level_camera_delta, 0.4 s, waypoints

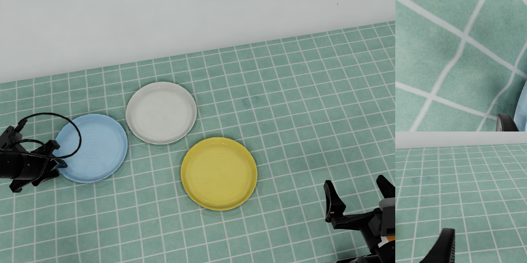R 311 668 189, -10 34 93, 99 1 10, 100. L -334 795 269, 34 91 25, 68 -42 60, 24. Camera 821, 0 91 42, 100 0 0

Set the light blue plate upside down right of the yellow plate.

L503509501500501502499
